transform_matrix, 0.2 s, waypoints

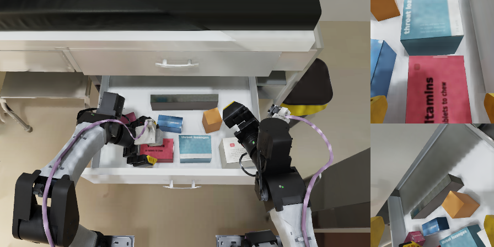R 324 -178 243, 83 17 -53, -33 -63 -71, 93. L 300 66 92, -1 -70 -72, -100 1 1, 88. Camera 48 -24 920, 36 -1 -93, 0 -100 1
right matrix: 0.458 -0.326 0.827 0.324 -0.759 -0.627 0.173 -0.178 0.463 -0.707 -0.534 0.243; gripper: 0.093
left matrix: 0.001 -1.000 -0.014 0.300 -0.719 0.009 -0.695 0.066 0.695 0.011 -0.719 0.092; gripper: 0.088

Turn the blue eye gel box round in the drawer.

right matrix: 0.458 -0.324 0.828 0.324 -0.759 -0.628 0.175 -0.178 0.463 -0.708 -0.533 0.243; gripper: 0.094
left matrix: -0.055 -0.997 0.049 0.325 -0.789 0.014 -0.614 0.070 0.611 -0.072 -0.788 0.132; gripper: 0.089
